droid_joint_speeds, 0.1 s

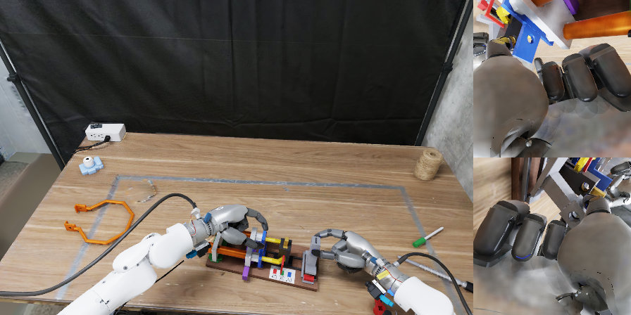R joints -82 -16 12 -109 -2 7 36, 424 -149 98, 4 89 -45, -93 19 30, 32, tips -73 -143 230, -71 -184 231, -31 -138 134, -12 -143 127, 7 -146 125. L joints 56 42 28 -109 17 -8 -12, 443 -7 107, -14 -69 -71, 98 -20 0, 44, tips -55 144 221, -55 199 221, -18 147 127, 0 152 117, 17 159 112. Camera -65 50 836, 75 2 -66, 4 -100 1

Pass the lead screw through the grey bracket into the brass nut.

[0.01, 0.00, 0.00, 0.00, 0.00, 0.00, 0.00, 0.81, 0.000, 0.000, 0.000, 0.000, 0.000, 0.000, 0.000, 0.000, 0.000, 0.000, 0.000, 0.000, 0.000, 0.000, 0.000, 0.00, 0.01, -0.01, -0.01, -0.01, 0.01, -0.01, 0.68, 0.018, 0.038, -0.008, 0.018, -0.050, -0.005, 0.000, 0.000, 0.000, 0.000, 0.000, 0.000, 0.000, 0.000, 0.000]
